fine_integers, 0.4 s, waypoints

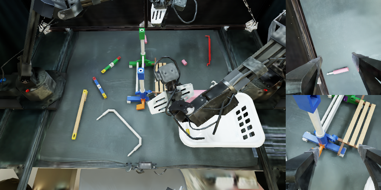R -82 -47 148, 71 33 -62, 43 -90 0, 59. L 277 -85 162, 26 -38 -89, -91 21 -35, 46. Camera -399 -5 674, 50 2 -87, 1 -100 -2
-8222,-4682,14795,-26006,-5869,-12712,5934,27673,-8488,16176,18247,-24204,7318,4646

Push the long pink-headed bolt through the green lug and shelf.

-8221,-4697,14773,-26006,-5890,-12715,5960,30263,-5972,11530,15137,-27957,5686,4544
